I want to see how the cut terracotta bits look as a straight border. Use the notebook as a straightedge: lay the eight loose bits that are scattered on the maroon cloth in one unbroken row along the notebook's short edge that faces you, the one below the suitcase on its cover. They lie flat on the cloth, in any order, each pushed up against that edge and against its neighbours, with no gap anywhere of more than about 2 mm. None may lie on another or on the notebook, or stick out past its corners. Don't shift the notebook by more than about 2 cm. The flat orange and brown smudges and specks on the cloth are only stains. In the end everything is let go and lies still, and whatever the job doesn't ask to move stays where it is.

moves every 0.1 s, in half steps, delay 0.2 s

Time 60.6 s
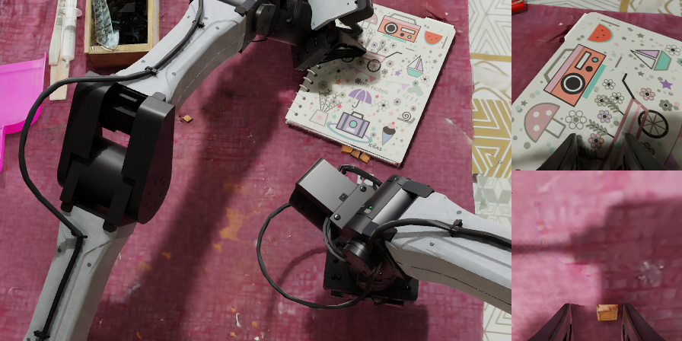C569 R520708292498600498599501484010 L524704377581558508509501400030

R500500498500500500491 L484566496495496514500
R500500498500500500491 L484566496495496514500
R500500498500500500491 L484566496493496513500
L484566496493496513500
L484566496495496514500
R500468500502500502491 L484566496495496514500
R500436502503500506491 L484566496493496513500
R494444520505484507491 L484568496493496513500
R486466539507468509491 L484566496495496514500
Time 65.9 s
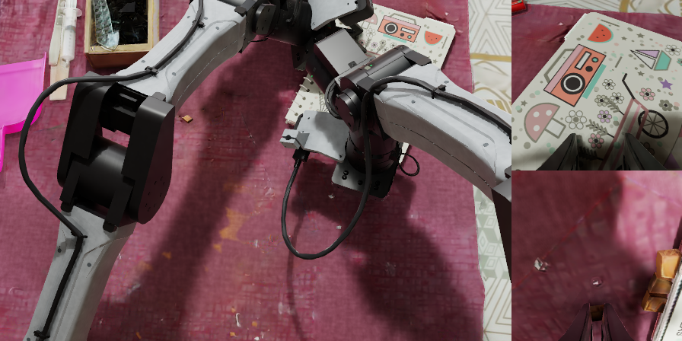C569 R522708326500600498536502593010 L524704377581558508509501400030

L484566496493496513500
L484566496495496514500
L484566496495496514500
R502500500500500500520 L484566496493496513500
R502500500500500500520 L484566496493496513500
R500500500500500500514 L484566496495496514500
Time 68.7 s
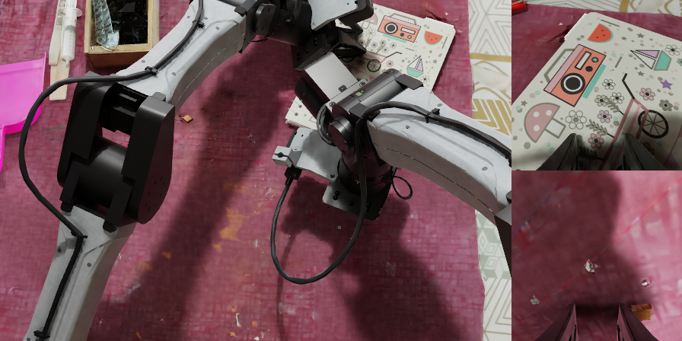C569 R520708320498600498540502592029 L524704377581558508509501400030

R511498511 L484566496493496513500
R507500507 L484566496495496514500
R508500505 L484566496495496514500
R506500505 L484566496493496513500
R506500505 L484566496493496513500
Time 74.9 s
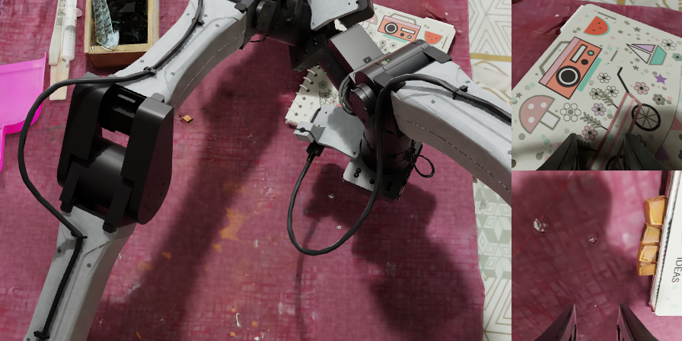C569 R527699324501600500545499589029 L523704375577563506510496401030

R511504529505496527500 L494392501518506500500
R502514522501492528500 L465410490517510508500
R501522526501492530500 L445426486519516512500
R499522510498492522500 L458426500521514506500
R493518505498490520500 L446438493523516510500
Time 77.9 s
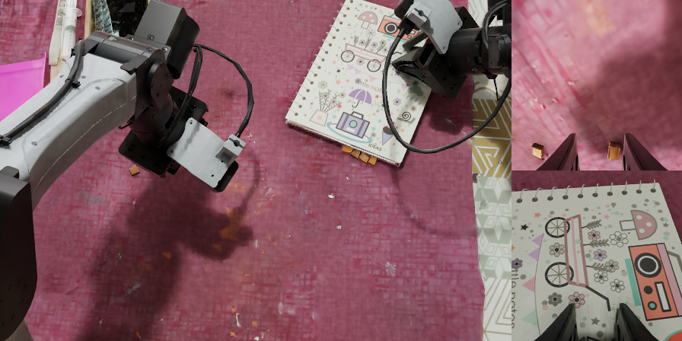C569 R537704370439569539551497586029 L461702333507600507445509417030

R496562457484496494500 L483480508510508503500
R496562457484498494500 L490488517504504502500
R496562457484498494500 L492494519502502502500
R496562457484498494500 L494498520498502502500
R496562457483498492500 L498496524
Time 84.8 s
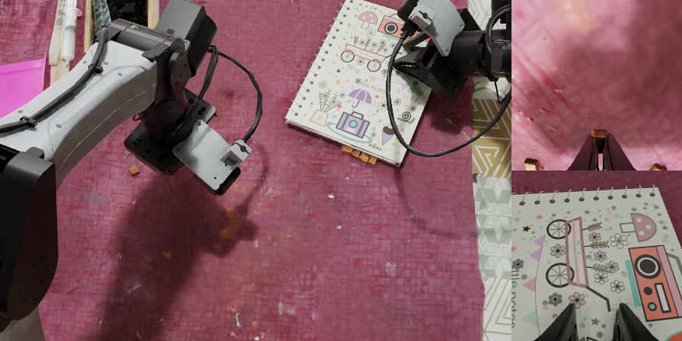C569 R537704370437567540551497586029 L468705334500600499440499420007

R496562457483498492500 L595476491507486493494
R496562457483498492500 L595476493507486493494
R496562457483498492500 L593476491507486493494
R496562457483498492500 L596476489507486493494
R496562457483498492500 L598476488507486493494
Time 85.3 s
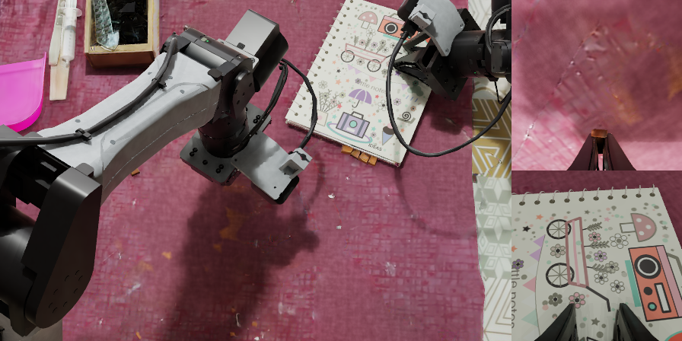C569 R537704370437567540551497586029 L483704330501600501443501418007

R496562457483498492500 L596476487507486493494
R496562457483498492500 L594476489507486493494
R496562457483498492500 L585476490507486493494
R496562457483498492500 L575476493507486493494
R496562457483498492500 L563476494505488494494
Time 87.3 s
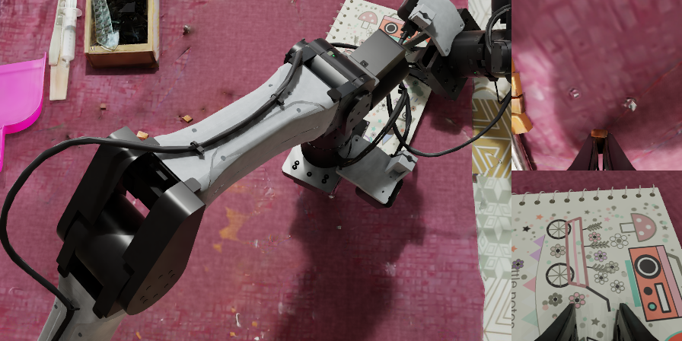C569 R537704370437567540551497586029 L509707328501600501452501412007

R496562457485498492500 L509480513504498496494
R496562459485498492500 L507480511
R496562457483498492500 L507480513505498494494
R496562457483498492500 L507478513505498494494
R496562457483498492500 L507480511504498496494
R496562457483498492500 L507480511
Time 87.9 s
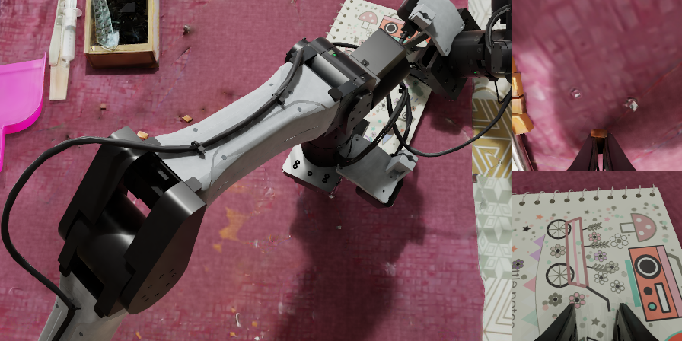C569 R537704370437567540551497586029 L509707329500600501452501412007

R496562457483498492500 L507478513505498494494
R496562457483498492500 L509480511505498494494
R496562457483498492500 L509480511505498494494
R496562457483498492500 L507478511504498496494
R496562457483498492500 L505478511
R496562457483498492500 L507478513504498496494
R496562457483498492500 L509480513505498494494
R496562457483498492500 L509480513505498494494
R496562457483498492500 L507480511505498494494
R496562459485498492500 L507480511504498496494
R496562459485498492500 L505480511504498496494
R496562457483498492500 L507480511504498496494
R496562457483498492500 L507480511504498496494
R496562457483498492500 L507480513505498494494
R496562457483498492500 L511448515509498491494
R496562457483498492500 L513418515511498487494
R496562457483498492500 L514428523516498483494
R496562457483498492500 L517446532518498480494
R496562457483498492500 L511464529513498487494
R496562457483498492500 L500480516504498496494
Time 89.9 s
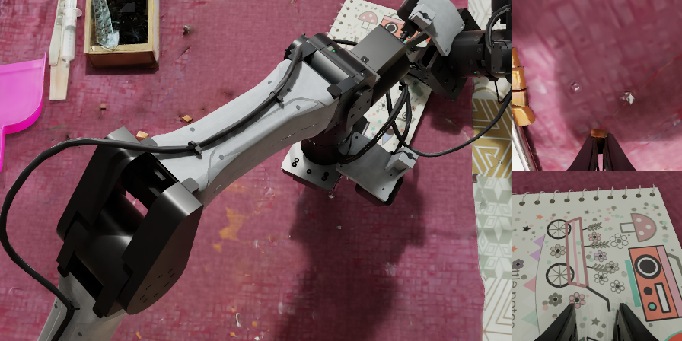C569 R537704370437567540551497586029 L510705331504600504453505412007

R496562457483498492500 L501488512500500500494
R496562457483498492500 L505494515
R496562457483498492500 L506500519500500500494
R496562457485498492500 L504498517500500500494
R496562459485498492500 L506494517500502500494
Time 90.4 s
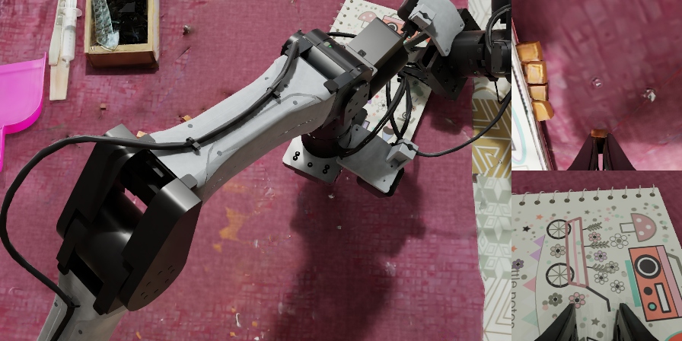C569 R537704370437567540551497586029 L509707332502600502453503412007

R496562457483498492500 L508492517
R496562457483498492500 L510490519500502498494
R496562457483498492500 L508488517
R496562457483498492500 L507488515
R496562457483498492500 L505488513
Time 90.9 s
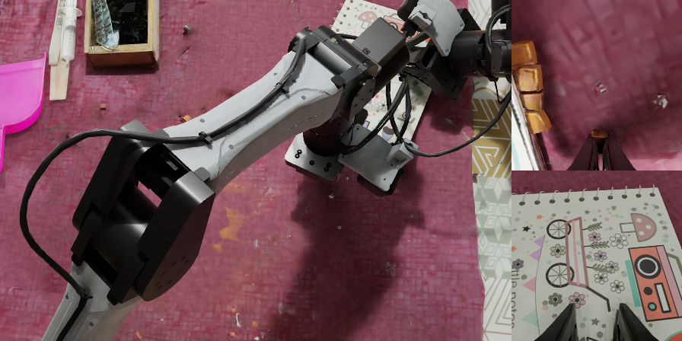C569 R537704370437567540551497586029 L509709333499600500453499412007

R496562457483498492500 L505488511
R496562457483498492500 L505488511
R496562457483498492500 L505488511
R496562457483498492500 L505488511
R496562457483498492500 L505488511
R496562457483498492500 L505488509
R496562457483498492500 L506488505
R496562457483498492500 L506492503
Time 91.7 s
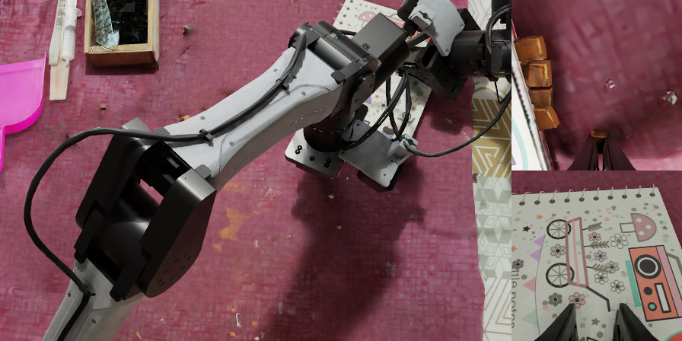C569 R537704370437567540551497586029 L509708334500600500453500412007

R496562457483498492500 L504492500
R496562457485498492500 L504494500
R496562459483498492500 L504494498
R496562457483498492500 L504494500
R496562457483498492500 L504494500
R496562457483498492500 L504494500
R496562457483498492500 L504494498
R496562457483498492500 L504494500
R496562457483498492500 L504494500
R496562457483498492500 L504494498
R496562457483498492500 L502496498
R496562457483498492500 L502496498
R496562457483498492500 L502496498
R496562457485498492500 L502496498
R496562459485498492500 L506460501505500494494
R496562457483498492500 L508424503509500491494
R496562457483498492500 L514436483513502487494
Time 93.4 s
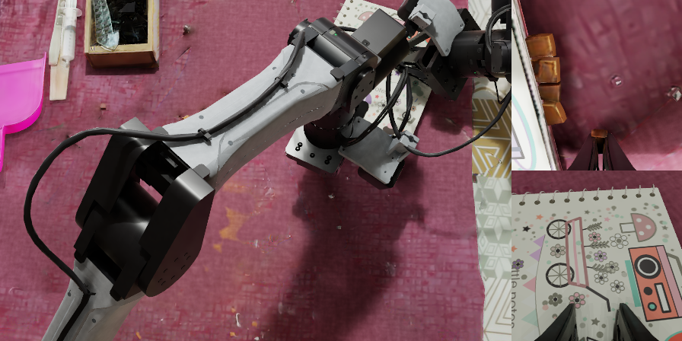C569 R537704370437567540551497586029 L509708334500600500453500412007

R496562457483498492500 L521450470516506481494
R496562457483498492500 L514464457513506487494
R496562457483498492500 L505488466502504496494
R496562457483498492500 L500504482496500502494
R496562457483498492500 L496510496496498504494
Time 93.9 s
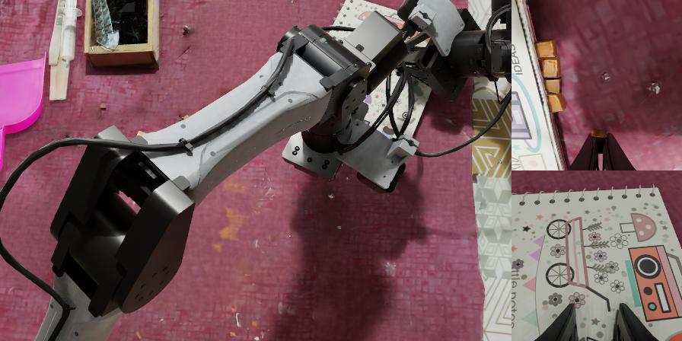C569 R537704370437567540551497586029 L511703331505600505451507413007

R496562457483498492500 L496516500493496505494
R496562457483498492500 L497518506496496504494
R496562457483498492500 L497516508496496504494
R496562457483498492500 L499510508
R496562457483498492500 L501506508498498502494
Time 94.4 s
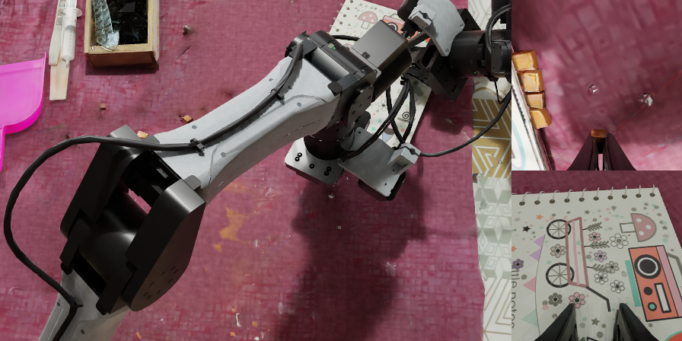C569 R537704370437567540551497586029 L510707331501600502451502413007

R496562457483498492500 L501506506
R496562457483498492500 L501508506498498502494
R496562459485498492500 L502504504
R496562457483498492500
R496562457483498492500
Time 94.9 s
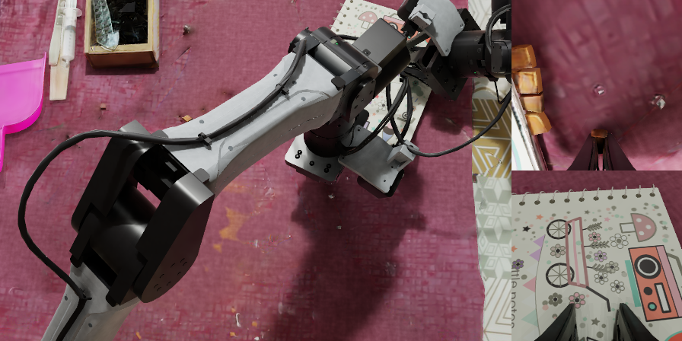C569 R537704370437567540551497586029 L510709332500600500452500412007

R496562457483498492500
R496562457483498492500
R496562457483498492500
R496562457483498492500
R496562457483498492500
R496562457483498492500 L500500500500498500523
R496562457483498492500 L500500500500500500523
R496562457483498492500 L500500500500500500516
R496562457483498492500
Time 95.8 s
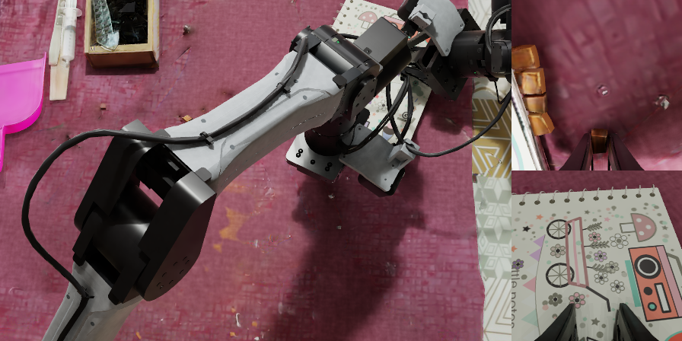C569 R537704370437567540551497586029 L510709332500600500452500412028

R496562457483498492500
R496562459485498492500
R496562459485498492500 L502460502504498496500
R496562457483498492500 L506420505507498493500
R496562457483498492500 L499432486509500489500
R496562457483498492500 L495452467514500485500
R496562457483498492500 L482474442509500489500
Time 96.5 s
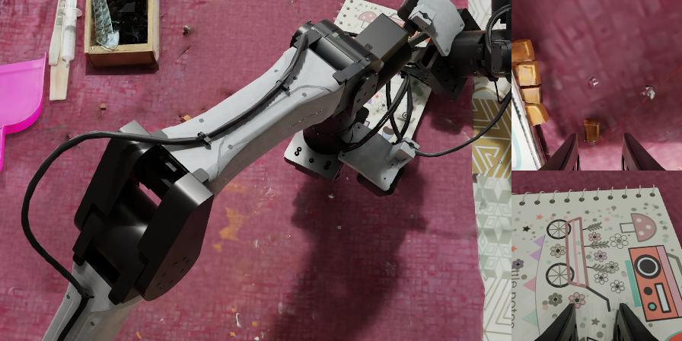C569 R537704370437567540551497586029 L509705332499600500452500412028

R496562457483498492500 L475488427505500492500
R496562457483498492500 L485490444
R496562457483498492500 L493502473498500500500
R496562457483498492500 L500510500496498502500
R496562457483498492500 L501518506494498503500
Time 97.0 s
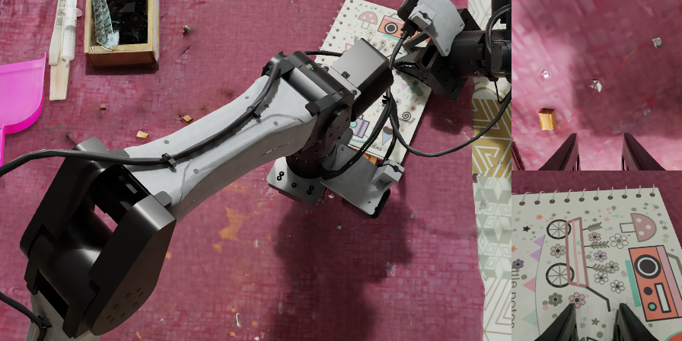C569 R537704370437567540551497586029 L505704324503600503452504412028

R496562457483498492500 L501522510493498505500
R496562457483498492500 L499518508496498504500
R496562457483498492500 L503510508
R496562457483498492500 L507502511
R496562457485498492500 L509502513
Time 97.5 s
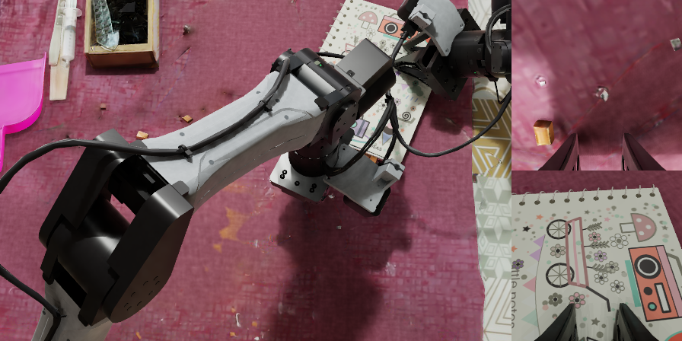C569 R537704370437567540551497586029 L505708326500600500453500412028

R496562459485498492500 L509500515
R496562457483498492500 L507500515
R496562457483498492500 L509498515
R496562457483498492500 L507498515
R496562457483498492500 L505500509
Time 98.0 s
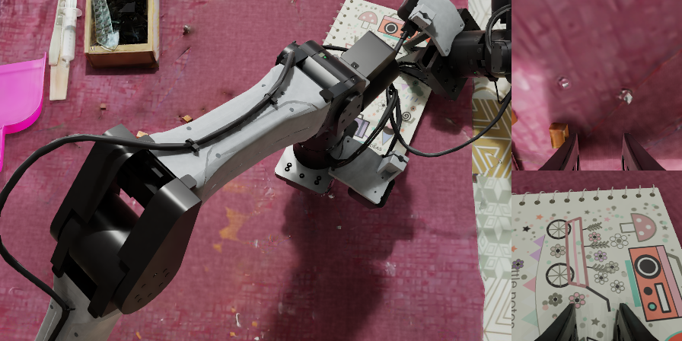C569 R537704370437567540551497586029 L507709329500600500454500411028

R496562457483498492500 L504500502
R496562457483498492500
R496562457483498492500
R496562457483498492500
R496562457483498492500
R496562457483498492500
R496562457483498492500
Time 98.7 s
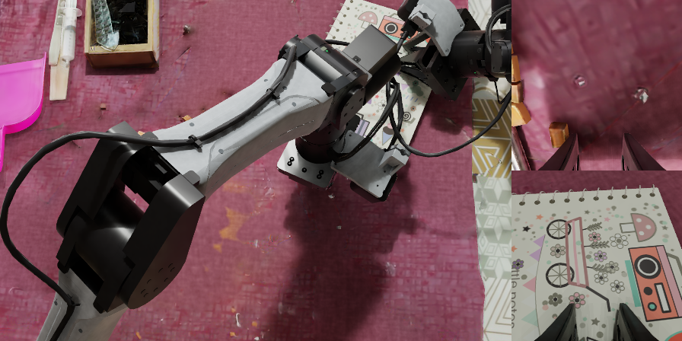C569 R537704370437567540551497586029 L507709330500600500454500411029

R496562457483498492500 L502500504498500500500
R496562457483498492500 L503502508
R496562457483498492500 L507502511
R496562459485498492500 L505502511
R496562459485498492500 L507500513
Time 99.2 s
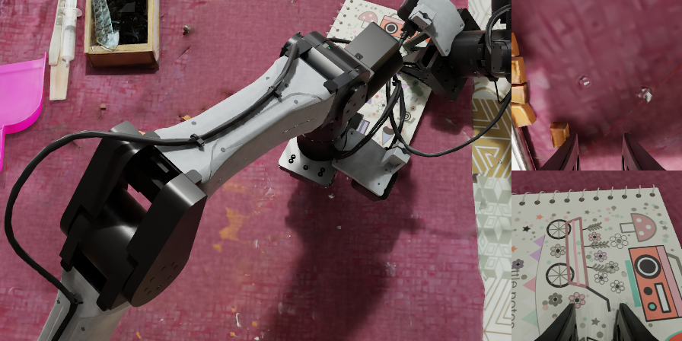C569 R537704370437567540551497586029 L508709331500600500453500411029

R496562457483498492500 L511500513
R496562457483498492500 L509502513
R496562457483498492500 L509502509
R496562457483498492500 L509500509
R496562457483498492500 L507500507500494500500
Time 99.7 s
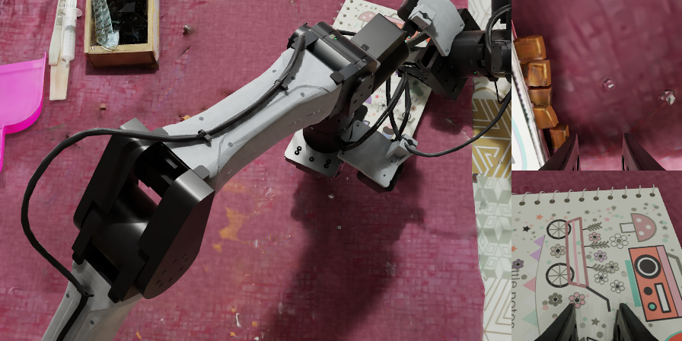C569 R537704370437567540551497586029 L510708334500600500453500411029

R496562457483498492500 L506502505500488500500
R496562457483498492500 L504502502498488500500
R496562457483498492500 L504502504500490500500
R496562457483498492500 L504502502500492500500
R496562457483498492500
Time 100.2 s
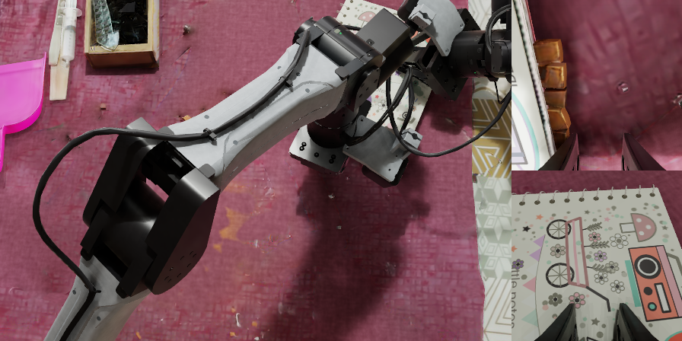C569 R537704370437567540551497586029 L511708335499600500456500410029

R496562457483498492500
R496562457483498492500
R496562457483498492500
R496562457483498492500
R496562457485498492500
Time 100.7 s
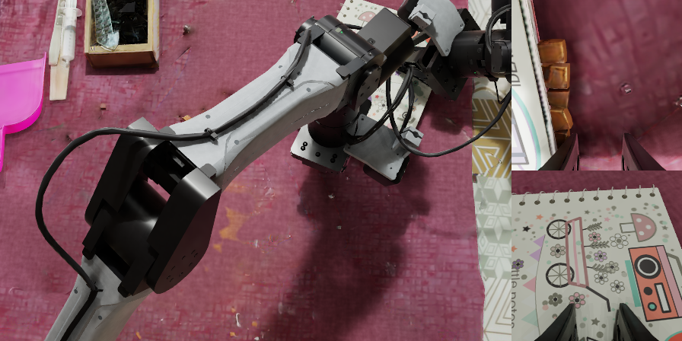C569 R537704370437567540551497586029 L511708335499600500457499410029

R496562459485498492500
R496562457483498492500
R496562457483498492500 L493484493502502496507
R496562457483498492500 L485468486507502493507
R496562457483498492500 L471448473504502496500
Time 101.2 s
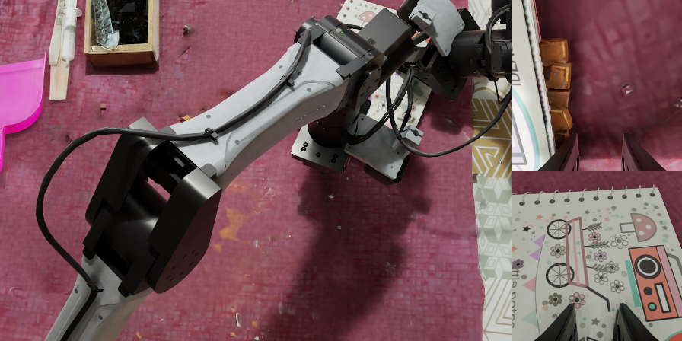C569 R537704370437567540551497586029 L511709334500600499459499409033

R496562457483498492500 L458428462
R496562457483498492500 L451432485504488496500
R496562457483498492500 L447448511507474493500
R496562457483498492500 L433470526505460492500
R496562457483498492500 L427484525505454494500
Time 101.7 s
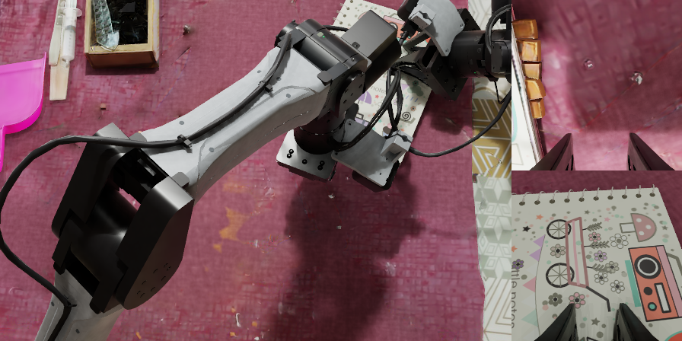C569 R537704370437567540551497586029 L505701332501600501462501407035

R498562458483498492500 L428484519503454494500
R496562457483498492500 L434476518505454492500
R496562459485498492500 L436474520507454491500
R496562459485498492500 L434474520505454492500
R496562457483498492500 L434476518505454492500
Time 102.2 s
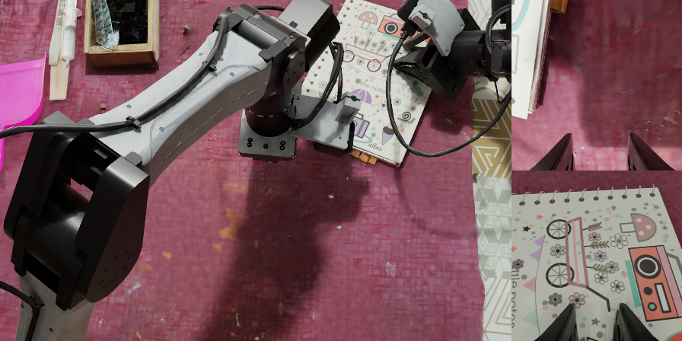C569 R537704370437567540551497586029 L490702339503600503495503400035

R496562457483498492500 L436478518505454492500
R496562457483498492500 L434480518507454493500
R496562457483498492500 L434478518507454493500
R496562457483498492500 L434478516507454495500
R496562457483498492500 L434478516507454495500
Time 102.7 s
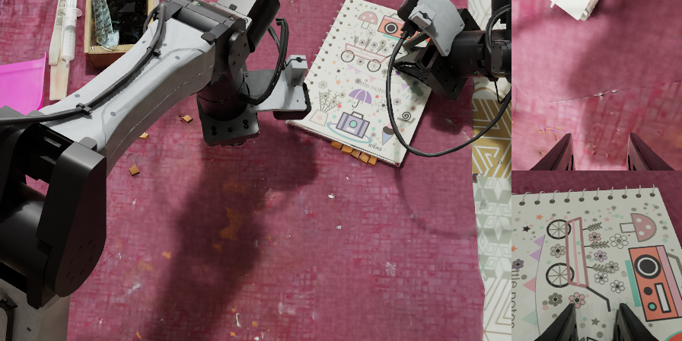C569 R537704370437567540551497586029 L477702345504600506526505404035

R496562457483498492500 L436480518507454495500
R496562457483498492500 L436480518509454495500
R496562457483498492500 L453480509506468497500
R496562457483498492500 L472494501500482500500
R496562457483498492500 L486506499496492504500
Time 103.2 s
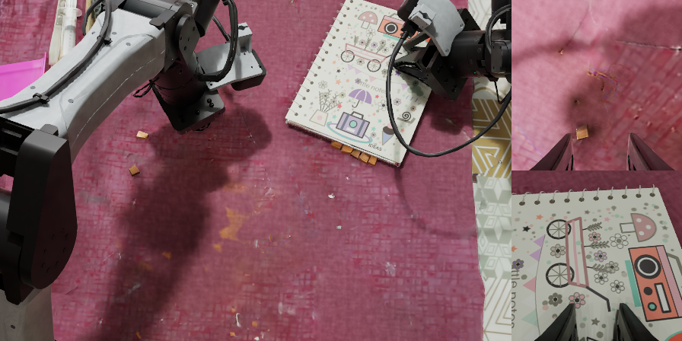C569 R537704370437567540551497586029 L466702350504600509550506414035

R496562457483498492500 L488516501491498505500
R496562457483498492500 L489522505491498505500
R496562457483498492500 L489518505494498503500
R496562457483498492500 L489510505496500504500
R496562459485498492500 L489506507496500504500
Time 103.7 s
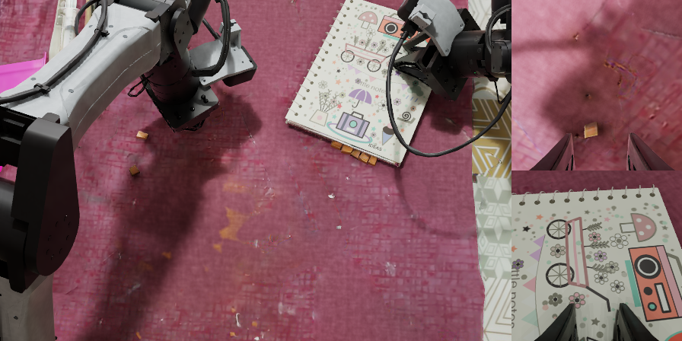C569 R537704370437567540551497586029 L465706350502600504553502415035

R496562459485498492500 L489510509
R496562457483498492500 L489514507496500504500
R496562457483498492500 L489512505496502504500
R496562457483498492500 L489508507496502504500
R496562457483498492500 L491504505
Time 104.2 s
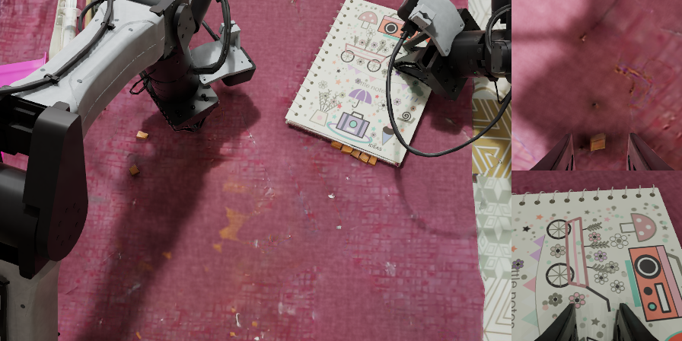C569 R537704370437567540551497586029 L464709351501600500554500416035

R496562457483498492500 L491500505
R496562457483498492500 L492500501
R496562457483498492500 L492500499
R496562457483498492500 L492500499
R496562457483498492500 L492500499
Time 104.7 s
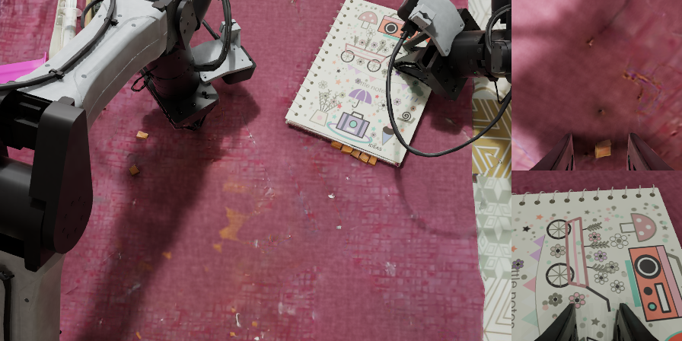C569 R537704370437567540551497586029 L464709352500600500554499416035

R496562457483498492500 L492500499
R496562457483498492500 L492500499
R496562457483498492500 L492500499
R496562457483498492500 L492500499
R496562457483498492500 L492500499
R496562457483498492500 L494500499
R496562459485498492500
R496562459485498492500
R496562457483498492500
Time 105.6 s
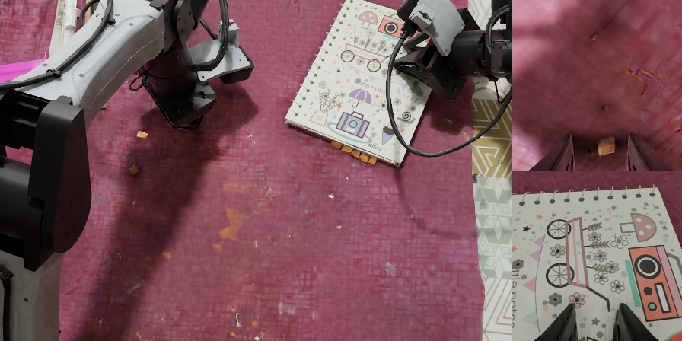C569 R537704370437567540551497586029 L463709352500600499553499415035

R496562457483498492500 L498500498500500500465
R496562457483498492500 L498500498500500500465
R496562457483498492500 L498500498500500500489
R496562457483498492500 L500500498500500500493
R496562457483498492500 L500500498500500500493
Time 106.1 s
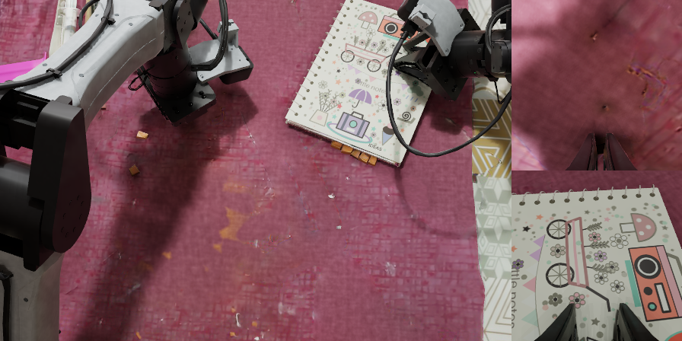C569 R537704370437567540551497586029 L463709352500600499553499415008

R496562457483498492500 L500500496500500500493
R496562457483498492500 L498500496
R496562457483498492500 L498500496
R496562457483498492500 L500458498504500500493
R496562457483498492500 L500414502508500499493
R496562457483498492500 L529422495512514497493
R496562457483498492500 L559442494519530494493
R496562457483498492500 L558462484515530495493
R496562457483498492500 L567480469508538497493
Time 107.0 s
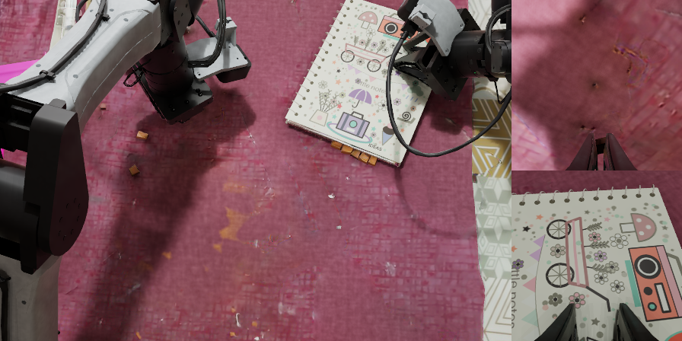C569 R537704370437567540551497586029 L464703351500600499550499413008

R496562457483498492500 L564486460506542499493
R496562459485498492500 L568482461508546499493
R496562459485498492500 L570476461508550497493
R496562457483498492500 L572474461508550497493
R496562457483498492500 L570476461508550497493
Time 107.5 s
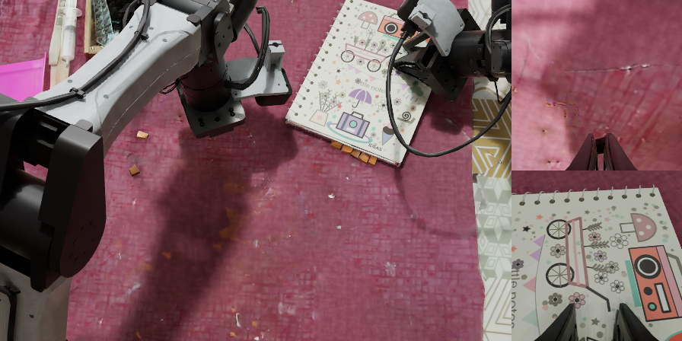C569 R537704370437567540551497586029 L478703344500600500525500403008

R496562457483498492500 L574490463508550497493
R496562457483498492500 L578500468506550499493
R496562457483498492500 L574500463504550498493
R496562457483498492500 L572500463504550498493
R496562457483498492500 L570500461502550500493
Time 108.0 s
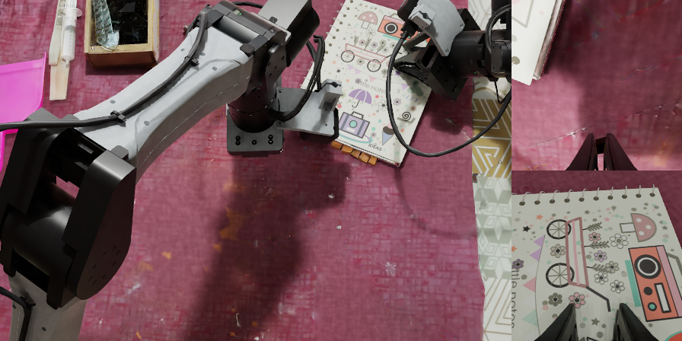C569 R537704370437567540551497586029 L491703337502600502493502400008

R496562457483498492500 L570500459500550500493
R496562457483498492500 L570500461502550500493
R496562457483498492500 L566498464502546500493
R496562457483498492500 L551498473502536498493
R496562457483498492500 L533506495500522500493
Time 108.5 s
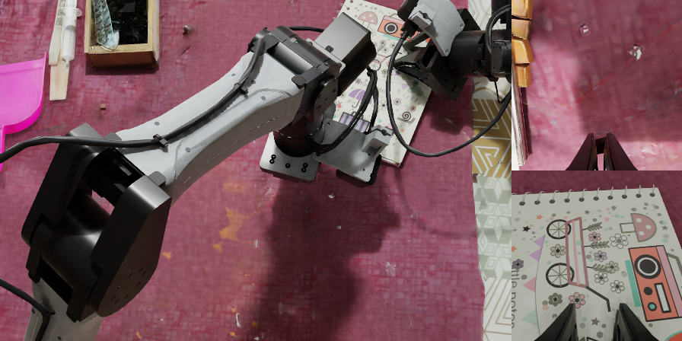C569 R537704370437567540551497586029 L505704329502600502461502408008

R496562457483498492500 L519512512500510502493
R496562457483498492500 L512518519
R496562457485498492500 L506516519498502502493
R496562459485498492500 L504510520
R496562457483498492500 L504506520500500500493
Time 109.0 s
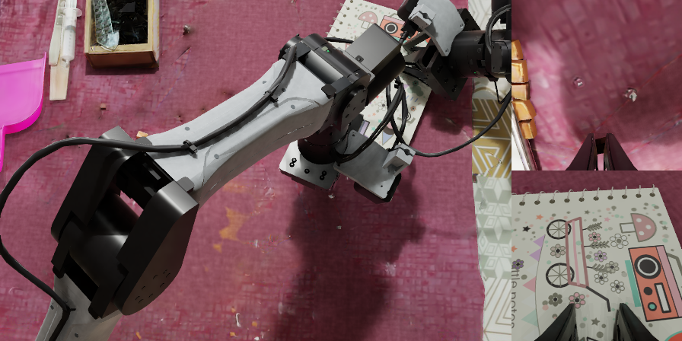C569 R537704370437567540551497586029 L508706329501600500455501411008

R496562457483498492500 L505506515
R496562457483498492500 L507506513500500500493
R496562457483498492500 L509508513500500502493
R496562457483498492500 L507506513
R496562457483498492500 L505504509
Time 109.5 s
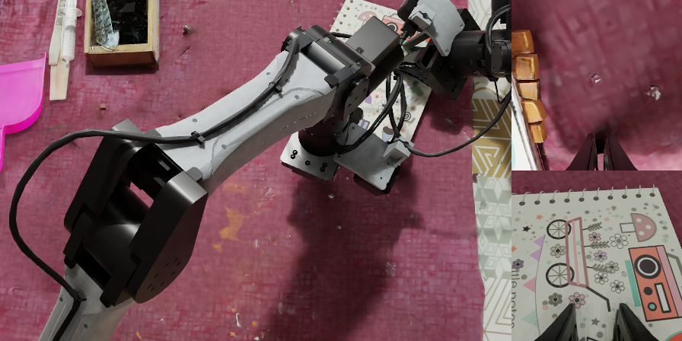C569 R537704370437567540551497586029 L508708332500600499455499411008

R496562457483498492500 L502500504
R496562457483498492500 L502500504
R496562457483498492500 L502500504
R498562458483498492500 L502500504
R496562457483498492500 L502500504
R496562459485498492500 L502500504
R496562459485498492500 L502500502
R496562457483498492500 L504500502
R496562457483498492500
R496562457483498492500 L504500502
R496562457483498492500 L504500502
R496562457483498492500 L504500502
R496562457483498492500 L504500502
R496562457483498492500
R496562457483498492500
